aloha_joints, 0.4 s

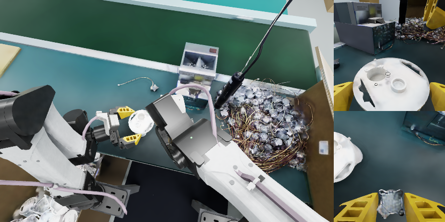R joints 50 86 60 -40 13 25, 249 17 117, 43 16 -89, 38 -93 1, 29. L joints 25 115 8 76 82 30, 250 158 59, 53 -84 -8, -85 -53 2, 86. Camera 91 1 596, 40 10 -91, 23 -97 -1
[0.440, 2.003, 0.134, 1.320, 1.430, 0.523, 0.92, 0.869, 1.494, 1.041, -0.703, 0.232, 0.428, 0.31]

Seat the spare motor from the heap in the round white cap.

[0.440, 2.003, 0.134, 1.320, 1.430, 0.523, 0.84, 0.911, 1.700, 1.251, -0.682, 0.172, 0.324, 0.26]
